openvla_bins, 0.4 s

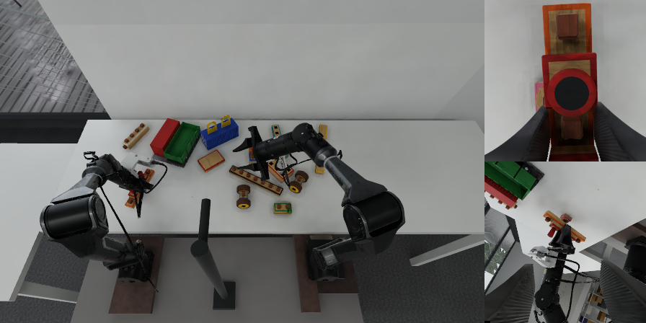R -6 -8 791, -79 25 56, 23 97 -10, 52. L -377 93 932, 9 36 93, 96 23 -18, 31. Camera 889, 0 -54 -84

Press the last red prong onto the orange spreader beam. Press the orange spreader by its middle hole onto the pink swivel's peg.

128 128 128 128 128 128 144 122 131 135 127 126 124 0
